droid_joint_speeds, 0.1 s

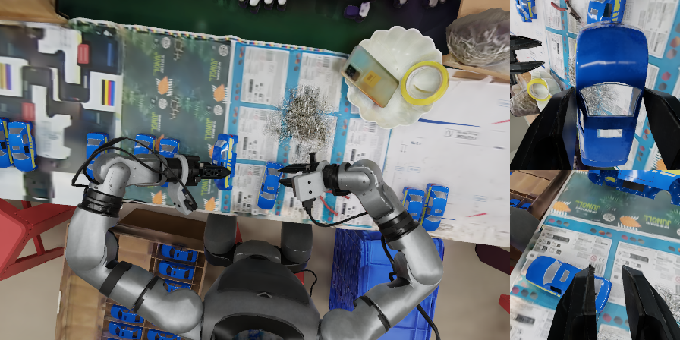R joints -60 -58 64 1 43 -3 57, 234 -26 126, -20 81 -55, 96 27 5, 19. L joints -67 79 -69 14 42 -72 7, 229 116 123, -2 -77 -64, -6 64 -77, 48. Camera 363 53 804, -18 -2 -98, 12 -99 0

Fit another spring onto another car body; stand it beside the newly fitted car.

[0.01, 0.06, -0.23, -0.19, -0.46, 0.42, 0.11, 0.75, -0.08, 0.19, -0.14, -0.32, -0.27, 0.19, -0.60, 0.96]
